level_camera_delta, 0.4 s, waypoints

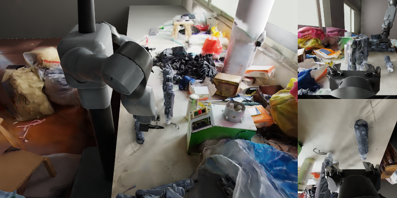R 5 735 820, 7 72 69, -99 -1 11, 84. L 74 686 1301, 45 16 -88, -89 0 -46, 83. Camera 864, 0 59 81, 100 -1 0

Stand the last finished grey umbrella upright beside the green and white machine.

R443544510489476500500 L500500500500500500501
